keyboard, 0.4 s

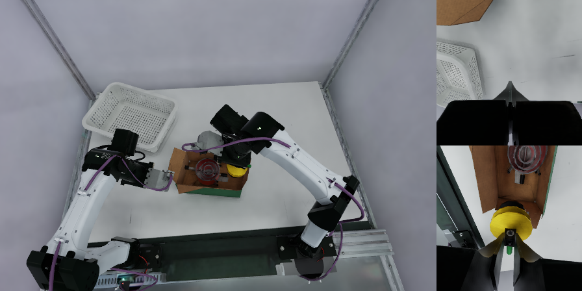R 58 716 327, -27 95 13, 15 -9 98, 17. L -260 784 308, 24 95 18, -23 24 -94, 0. Camera 959, 0 88 48, 100 0 0

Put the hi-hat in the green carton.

R> a6 f11 w1 k1 l1 x17
